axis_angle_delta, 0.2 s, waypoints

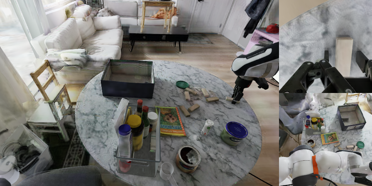R 523 -461 10, -4 0 -100, -43 90 2, 53. Camera 369 454 597, 59 -51 -63, -63 -78 5

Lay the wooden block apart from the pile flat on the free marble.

position: 0.7 -0.1 -0.6; rotation: 0.11 -0.90 0.42 2.5; gripper: 1.3
